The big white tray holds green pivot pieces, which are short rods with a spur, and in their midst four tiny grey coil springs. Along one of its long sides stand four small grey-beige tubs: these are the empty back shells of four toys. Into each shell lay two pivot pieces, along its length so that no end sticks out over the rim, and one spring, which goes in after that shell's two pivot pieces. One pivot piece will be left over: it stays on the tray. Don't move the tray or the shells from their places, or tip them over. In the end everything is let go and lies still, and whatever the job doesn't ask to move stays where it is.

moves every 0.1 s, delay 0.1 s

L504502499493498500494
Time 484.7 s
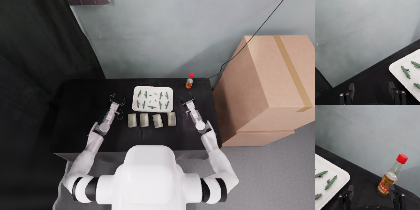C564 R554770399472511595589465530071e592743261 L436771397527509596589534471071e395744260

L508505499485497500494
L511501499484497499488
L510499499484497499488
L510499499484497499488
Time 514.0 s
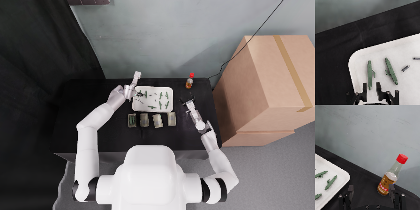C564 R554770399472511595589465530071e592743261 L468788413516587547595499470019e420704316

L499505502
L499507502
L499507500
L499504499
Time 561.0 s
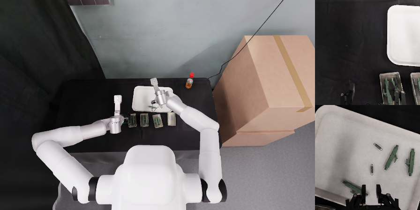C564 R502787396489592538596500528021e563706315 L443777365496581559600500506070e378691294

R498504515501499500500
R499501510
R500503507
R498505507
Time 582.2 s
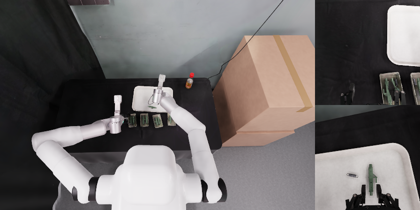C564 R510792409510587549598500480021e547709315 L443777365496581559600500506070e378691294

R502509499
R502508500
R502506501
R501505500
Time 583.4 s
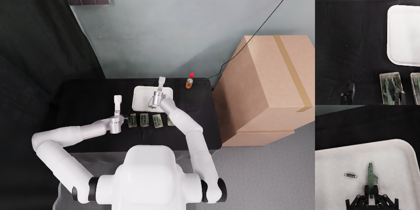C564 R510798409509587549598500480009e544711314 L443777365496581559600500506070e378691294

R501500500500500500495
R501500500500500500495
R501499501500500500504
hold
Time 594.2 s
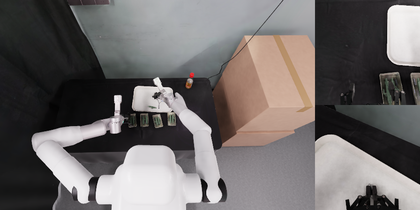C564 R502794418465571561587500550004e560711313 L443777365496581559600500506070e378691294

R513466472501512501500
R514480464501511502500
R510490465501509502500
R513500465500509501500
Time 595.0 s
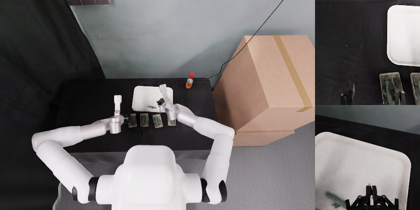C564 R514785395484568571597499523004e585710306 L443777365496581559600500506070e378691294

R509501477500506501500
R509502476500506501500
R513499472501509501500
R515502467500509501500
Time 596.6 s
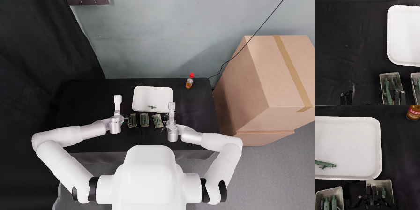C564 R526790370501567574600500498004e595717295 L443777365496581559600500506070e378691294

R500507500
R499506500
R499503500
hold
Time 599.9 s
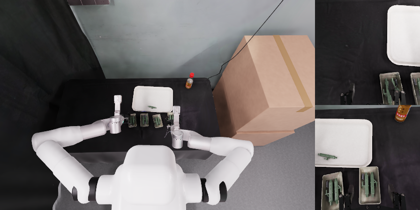C564 R531776358501567574600500498070e605711289 L443777365496581559600500506070e378691294

hold
hold
hold
hold
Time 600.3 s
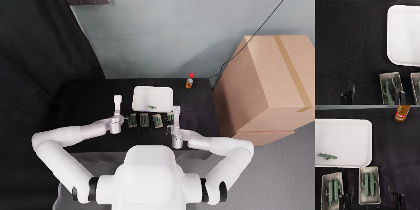C564 R531776358501567574600500498070e605711289 L443777365496581559600500506070e378691294

hold
hold
hold
hold
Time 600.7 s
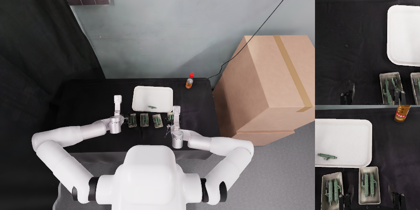C564 R531776358501567574600500498070e605711289 L443777365496581559600500506070e378691294

done
